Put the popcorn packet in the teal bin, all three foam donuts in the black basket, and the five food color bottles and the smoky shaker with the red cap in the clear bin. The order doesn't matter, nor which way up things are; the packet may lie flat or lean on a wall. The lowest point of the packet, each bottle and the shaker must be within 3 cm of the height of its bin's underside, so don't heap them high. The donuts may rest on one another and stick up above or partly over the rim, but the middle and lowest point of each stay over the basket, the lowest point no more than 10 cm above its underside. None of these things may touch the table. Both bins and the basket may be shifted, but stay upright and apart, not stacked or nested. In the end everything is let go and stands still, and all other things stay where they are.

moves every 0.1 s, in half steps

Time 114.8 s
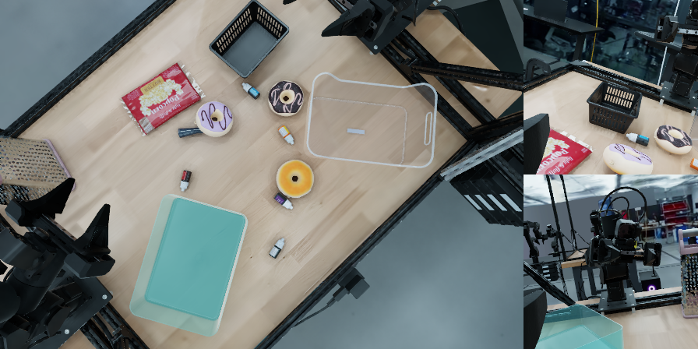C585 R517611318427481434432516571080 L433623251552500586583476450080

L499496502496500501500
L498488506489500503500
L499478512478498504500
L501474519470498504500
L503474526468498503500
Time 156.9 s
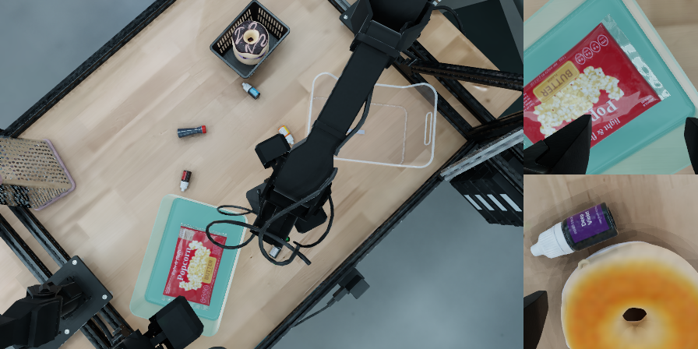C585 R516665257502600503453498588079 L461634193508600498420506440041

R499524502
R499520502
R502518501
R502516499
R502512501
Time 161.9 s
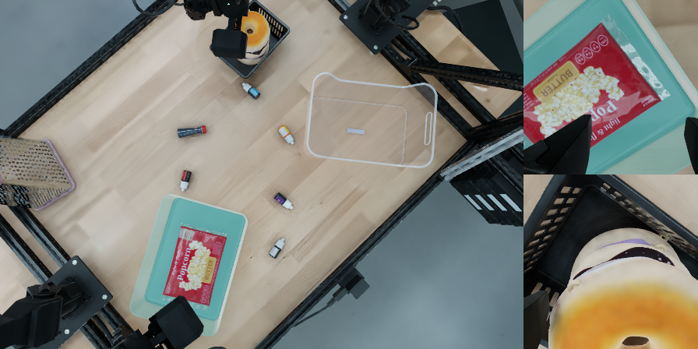C585 R489653337503600501511498599078 L461634193508600498420506440041

R501494498
R500484500
R499476502
R499470502
R500470500
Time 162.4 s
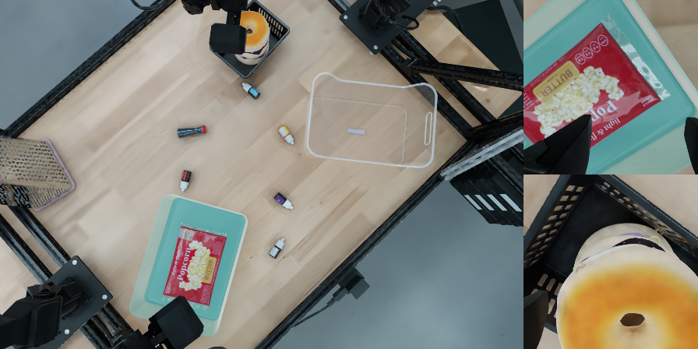C585 R489648337503600501511498599079 L461634193508600498420506440041

R500474500
R503484490506506502463
R504490478510514503463
R504490472510516503475
R504492480508514502494
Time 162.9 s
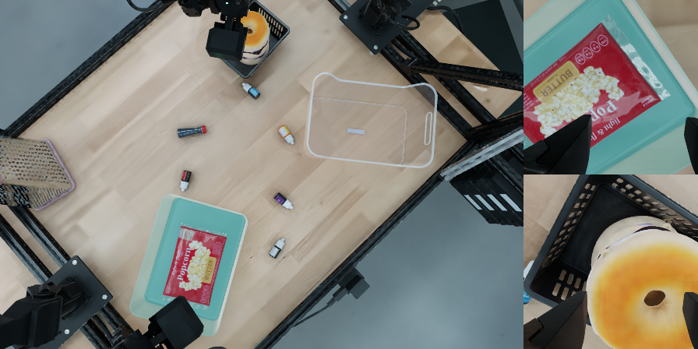C585 R490644332501600506519494598043 L461634193508600498420506440041

R506494481507512504500
R505492476508514507500
R505492474508516507500
R504490478507512506500
R506492481507512506500
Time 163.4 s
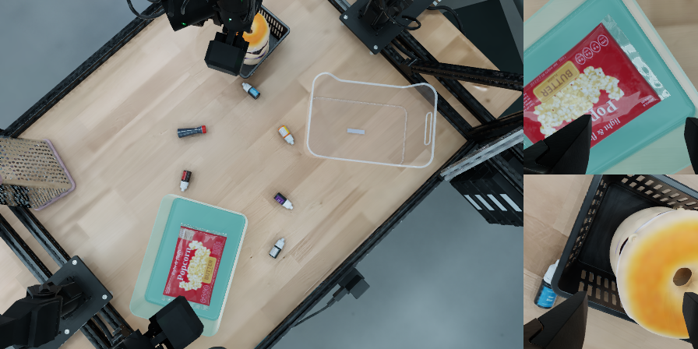C585 R491642327497599513530489595043 L461634193508600498420506440041

R505494483507510506500
R504494485505510506500
R504494485503510505500
R504494487503508505500
R504494487505506506500
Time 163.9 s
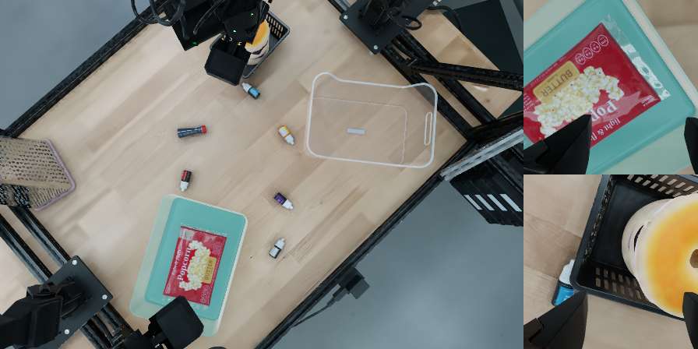C585 R492641323493598517537487592043 L461634193508600498420506440041

R502496492503504503500
R500496492501504502500
R502498494501506502500
R502496492503506503500
R502496492503504505500
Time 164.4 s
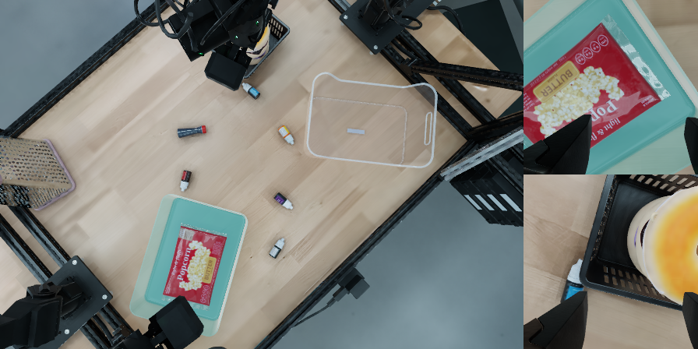C585 R493639321491598519542486590043 L461634193508600498420506440041

R502496492501504504500
R502498492501504502500
R502496492501504502500
R502498492503504503500
R502496494503506505500
